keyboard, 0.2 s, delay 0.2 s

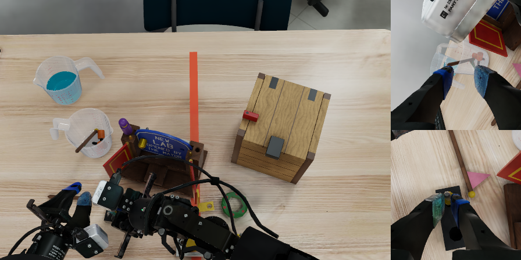R -162 812 204, -67 70 24, 33 -1 94, 6. L -206 732 222, 29 23 93, 36 87 -33, 23. Camera 865, 0 90 43, 100 0 0

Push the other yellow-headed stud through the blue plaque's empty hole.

R> a1 r2 s1 x6
